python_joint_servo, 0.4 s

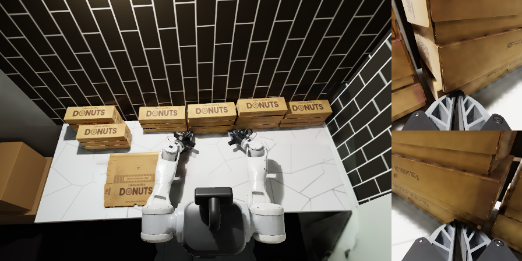R joints -69 -84 96 -66 -15 14 45, 603 -144 32, 73 53 -43, 59 -81 0, 0. L joints 72 -78 -78 -72 -3 20 -26, 596 96 33, 76 -48 -43, -53 -85 1, 0. Camera -141 44 1348, 50 2 -87, 0 -100 -2
right.servo_j([-1.198, -1.468, 1.679, -1.151, -0.262, 0.250, 0.783])
right.gripper.move(0.000)
left.servo_j([1.252, -1.370, -1.356, -1.251, -0.049, 0.348, -0.449])
left.gripper.move(0.000)

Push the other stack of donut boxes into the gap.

right.servo_j([-1.118, -1.466, 1.673, -1.045, -0.267, 0.223, 0.770])
left.servo_j([1.180, -1.381, -1.349, -1.156, -0.045, 0.327, -0.457])
